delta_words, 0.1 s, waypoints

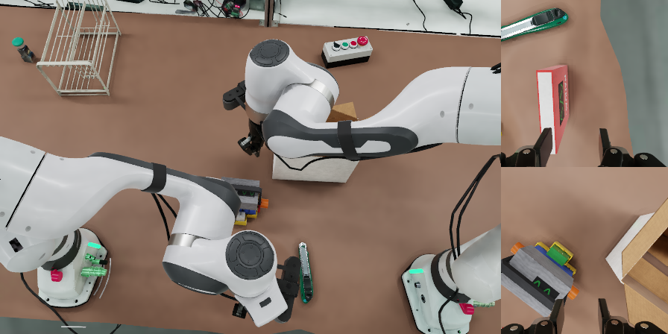R 38 842 454, 0 100 0, 83 0 56, 36. L -1 875 109, -1 100 0, -26 0 -97, 48. Camera 1110, 1 90 43, 100 -1 0

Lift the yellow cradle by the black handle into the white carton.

R left 12 down 4 near 11 ccw 9 close 1 L right 0 close 1
